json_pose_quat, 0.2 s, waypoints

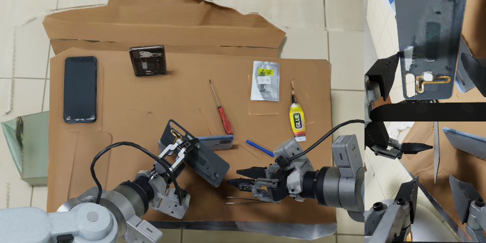R 329 -98 174, 25 78 -57, 57 -60 -57, 35. L 389 -10 147, 56 -59 -57, -44 37 -82, 73. Camera 121 22 1224, 30 -2 -95, -7 -100 0
{"right": {"position": [0.329, -0.098, 0.174], "rotation": [0.391, -0.860, -0.217, -0.245], "gripper": 0.035}, "left": {"position": [0.389, -0.010, 0.147], "rotation": [0.156, -0.357, 0.811, -0.435], "gripper": 0.073}}

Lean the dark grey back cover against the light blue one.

{"right": {"position": [0.332, -0.086, 0.164], "gripper": 0.036}, "left": {"rotation": [0.156, -0.358, 0.811, -0.435], "gripper": 0.056}}
